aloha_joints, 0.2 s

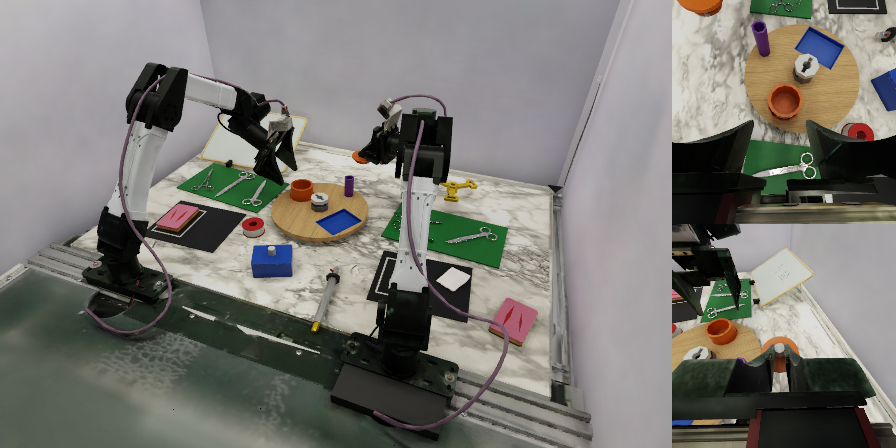R joints 11 138 99 25 -62 -15, 556 -51 133, 28 95 -11, 96 -27 4, 17. L joints -7 126 99 -49 57 74, 441 132 88, 3 -85 -53, -100 -4 2, 87. Camera -473 -370 673, 75 29 -59, 37 -93 0
[-0.116, 2.206, 1.728, -0.863, 1.003, 1.291, 0.99, 0.189, 2.404, 1.736, 0.437, -1.089, -0.254, 0.19]

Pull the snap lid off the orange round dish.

[-0.121, 2.183, 1.725, -0.857, 1.018, 1.291, 1.00, 0.160, 2.500, 1.710, 0.522, -1.063, -0.267, 0.02]
